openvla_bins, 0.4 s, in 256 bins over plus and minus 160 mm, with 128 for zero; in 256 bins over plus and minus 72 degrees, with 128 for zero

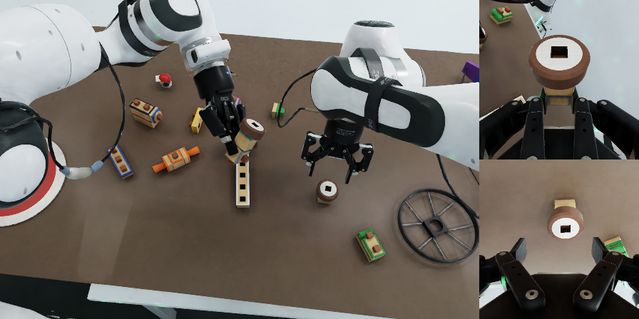R 201 40 859, -10 79 61, 97 21 -11, 78. L -7 -24 767, 32 95 -1, -51 17 -84, 32. Camera 859, -1 -49 -87

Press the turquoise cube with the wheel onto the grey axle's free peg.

128 134 135 128 128 128 229 128 128 128 128 128 128 1
